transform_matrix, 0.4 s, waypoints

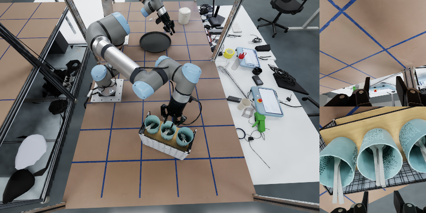R 485 -838 347, -26 -33 -91, 80 -60 0, 40. L 593 103 233, 52 -42 -75, 61 79 -2, 40. Camera 427 -1104 1022, 2 48 -88, 100 -4 0
right matrix: 0.543 0.800 -0.256 0.485 0.726 -0.600 -0.335 -0.838 -0.421 -0.004 -0.907 0.347; gripper: 0.040
left matrix: -0.599 0.612 0.517 0.593 0.446 0.791 -0.419 0.103 -0.665 -0.020 -0.746 0.233; gripper: 0.040

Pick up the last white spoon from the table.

right matrix: 0.542 0.800 -0.258 0.485 0.726 -0.600 -0.335 -0.838 -0.422 -0.006 -0.906 0.346
left matrix: -0.809 0.341 0.479 0.641 0.276 0.940 -0.202 0.288 -0.519 -0.031 -0.854 0.179
